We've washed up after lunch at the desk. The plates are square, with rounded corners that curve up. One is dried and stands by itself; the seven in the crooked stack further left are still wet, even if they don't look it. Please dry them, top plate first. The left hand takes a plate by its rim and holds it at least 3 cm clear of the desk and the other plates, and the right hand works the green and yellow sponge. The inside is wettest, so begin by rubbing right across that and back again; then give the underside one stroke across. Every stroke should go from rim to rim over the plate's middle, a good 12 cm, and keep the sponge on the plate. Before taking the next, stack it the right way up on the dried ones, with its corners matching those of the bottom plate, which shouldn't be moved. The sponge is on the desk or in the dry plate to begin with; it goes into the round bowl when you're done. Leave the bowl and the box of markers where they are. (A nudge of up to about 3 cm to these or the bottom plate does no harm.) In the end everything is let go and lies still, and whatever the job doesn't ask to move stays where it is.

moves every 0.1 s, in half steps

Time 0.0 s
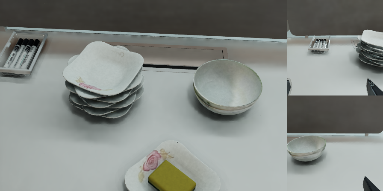C547 R575610314505504600600501495088 L426611328511506599599496489088

R488506507484500503500 L505502514484502499493
R477514512468498504500 L510506527468504500493
R469516512464496503500 L517502537465508492488
R467518508468492500500 L519502541467510484492
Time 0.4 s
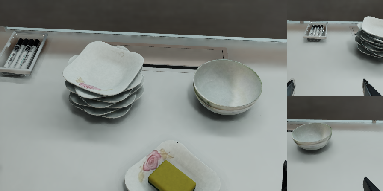C547 R569612316501522597600501499088 L428613333514526595599492488077

R462522507474486498495 L527504544470514474488
R460522507478482496495 L529502546472514470492
R456522505481478493495 L533502548476514466488
R450520504485474493500 L534500550478514465492
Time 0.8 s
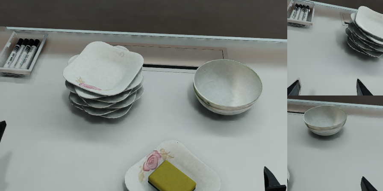C547 R563617317492535593600499508083 L432616340525541588595474485065

R448522504487472493500 L536500550478516465488
R448522504489470493500 L536498552478516465492
R448518504493470492500 L538498551477516464488
R446516504495470492500 L538500549477514464492
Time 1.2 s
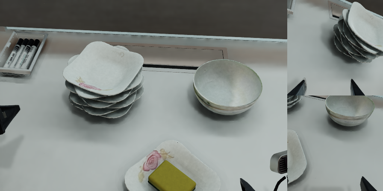C547 R553623317476546586596496529082 L439618351543548576585450485049

R446516504496470494495 L536500550476514466488
R448516504494470494495 L535500548474516466492
R448516504494470496495 L535502546472516466488
R448516504494472496500 L535504542470516466491
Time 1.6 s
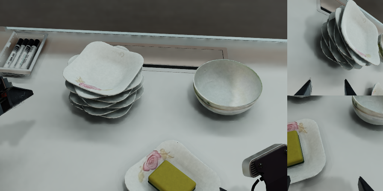C547 R544629317463553577589495546076 L444619361558551564572431489035

R448516502494472496500 L533502540470516468488
R448516502494472496500 L533500538470516468492
R450516502494474498500 L531500536468516468488
R454514501494476498500 L528498530470516470492
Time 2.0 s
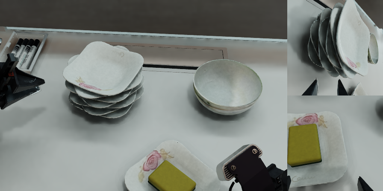C547 R535634317453559566580497559076 L449620370571550549558419498021

R470506502496484500500 L519496515479510479495
R474504502498486500500 L519496511481510483500
R474506500496486500500 L517494515483510483500
R474506500496486500500 L517496513483510483500
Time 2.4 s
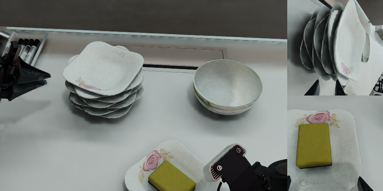C547 R531636317449562560575499566076 L452620374578548540551414506018

R480502501498490500500 L514494505487508487500
R482500501498490500500 L512492505489508487500
R482500501498490500500 L512492505489508487500
R482504499498490500500 L512494505487508487500
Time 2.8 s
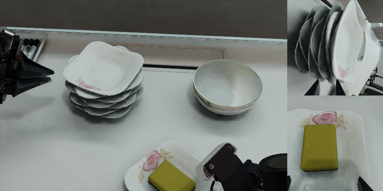C547 R528637317446563556572500569076 L453620376581547535547412509018

R482506497498490500500 L510492505487508487500
R484502499498492500500 L510492505489506489500
R488496501 L508492499493504492500
R492496501 L506492496496504494500
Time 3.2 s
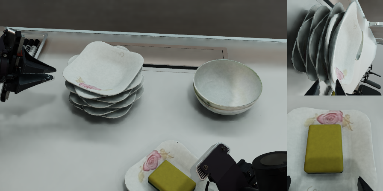C547 R526638317445565553570500572076 L454621378583546531544411514018

R496498498 L506492494498504494500
R496498498 L506492494500504494500
R496498498 L506492494500504494500
R496496500 L506492494500504494500
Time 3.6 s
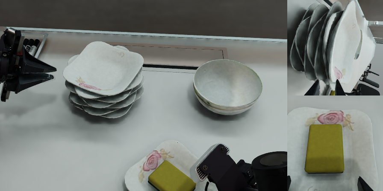C547 R526638317445565553569501572076 L454620378584545530542411514018

R498498500 L504494496
L502498498
hold
hold
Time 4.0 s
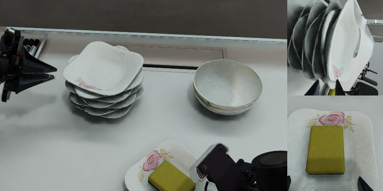C547 R526638317444564552569501573076 L455620378585544529541410514018

hold
L513502507498500502500
L525504514
L529514514
L523524512
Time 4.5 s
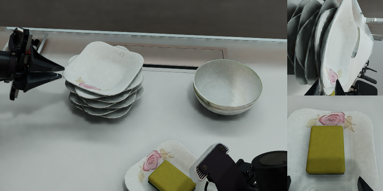C547 R526638317444564552569501573076 L459620379586543528541410514018

R481516513500498500500 L519526513
R464530527500496498500 L525524512
R460530533 L521512513
R466522536506500502500 L515502511
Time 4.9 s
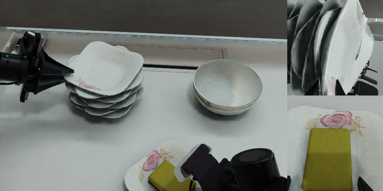C547 R520644320443566549566501575076 L463623380586544527541410514018

R478516528506502502500 L505498510502496496500
R483508521 L505498508505498488500
R493504513502504502460 L504496506505500488483
R498502506500504500460 L502494502504500494483
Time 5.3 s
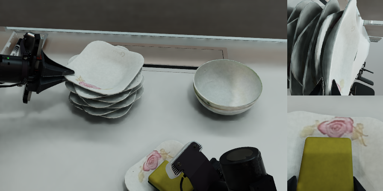C547 R518646323443565551566500575055 L463624381587540529537408514010

R500498504500502500460 L504492500502500496491
R500498504502502500460 L504492500502500498492
R500498502500502500460 L504490500502500498492
R500498502500502500460 L504490502
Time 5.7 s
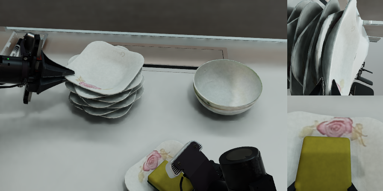C547 R518646323443565551567500575047 L463624381587539529537408514009

R500486502 L504482502
R500474502 L502472502
R500456500 L502456500
R502446498 L502442500
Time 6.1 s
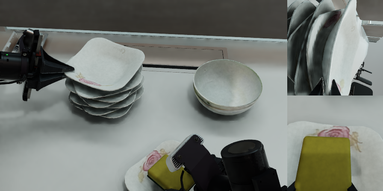C547 R517640324443564552567500574047 L464620381587539529536408514009

R506440500494500498490 L515440487504506504492
R512442497490500499490 L528446474505510508492
R518446495484498497490 L543456457505514514492
R522448492480498497490 L548460448503516516492
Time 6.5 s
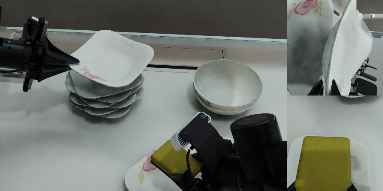C547 R519628325444567549568503574047 L470612376586544525542410511009

R516466493484496497490 L534472464503512514492
R515470491484496497490 L533474462503512514492
R518466493482496497490 L539476457505514520492
R518464495482498499490 L541474457505514518492
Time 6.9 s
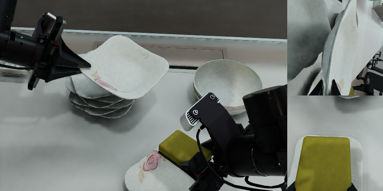C547 R522621325444571543567509573047 L476608369583552519551415507009

R518466493480496497490 L547472451505518518492
R519466491478496498490 L543476451503516520492
R517466491482496499490 L539478453503516520492
R517468491480496497490 L541476453503516518492
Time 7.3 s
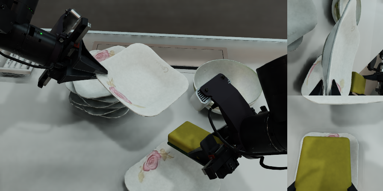C547 R526613326446577534567516572047 L486604359578562510562422499009

R515470491480496497490 L537480455501516520492
R515472491482496499490 L533482458501514518492
R511482489486496499490 L522488470501510512492
R507486489488498501490 L517496479501508512492
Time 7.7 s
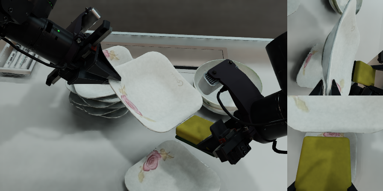C547 R529608326447580527567521571047 L492600352572569504569428493009

R505486492490498501490 L515494485503506510492
R506486494492498501490 L517494483501506508492
R506488494492496501490 L513496485501506508492
R503490492492496501490 L509496489500504506492
